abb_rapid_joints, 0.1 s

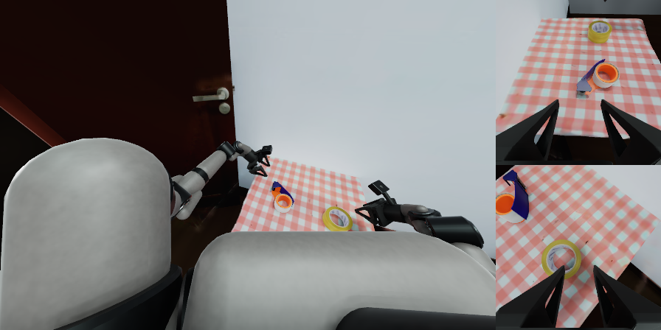R joints 54 44 63 -141 20 49 -58, 322 -402 127, 53 23 -82, 41 -91 0, 46. L joints -25 17 -30 -80 -10 3 -80, 525 -35 137, -22 -73 -65, -96 29 0, 69. Torso joints 553. Base. Camera 63 61 650, 69 -1 -72, 0 -100 0
T_ROB_R: MoveAbsJ [54.3,43.8,63.1,-141.4,19.9,49.3,-58.2], vmax, fine, tool0;
T_ROB_R: g_MoveTo 46.5;
T_ROB_L: MoveAbsJ [-25.2,17.3,-30.3,-79.8,-9.9,2.7,-80.1], vmax, fine, tool0;
T_ROB_L: g_MoveTo 68.6;
Set_torso [553.5];
Set_base [0.0,0.0,0.0];

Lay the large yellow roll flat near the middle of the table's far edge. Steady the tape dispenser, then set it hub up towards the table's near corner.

T_ROB_R: MoveAbsJ [54.4,43.6,62.4,-141.4,19.5,49.2,-58.3], vmax, fine, tool0;
T_ROB_R: g_MoveTo 47.7;
T_ROB_L: MoveAbsJ [-25.1,17.2,-30.2,-79.8,-10.1,2.6,-80.1], vmax, fine, tool0;
T_ROB_L: g_MoveTo 69.7;
Set_torso [542.1];
